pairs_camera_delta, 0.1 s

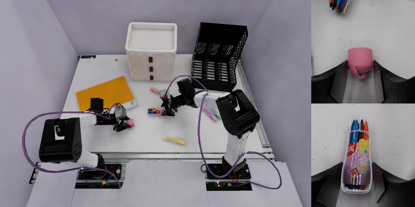R 38 38 926, -87 29 40, -5 -86 51, 49. L -143 104 894, 89 5 45, 21 84 -51, 41. Camera 853, -2 -51 -86

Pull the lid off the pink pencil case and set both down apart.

R: position x=+1 y=+1 z=+3 rotation rx=-0.1 ry=+0.3 rz=-0.1 grip=-36 | L: grip=-41
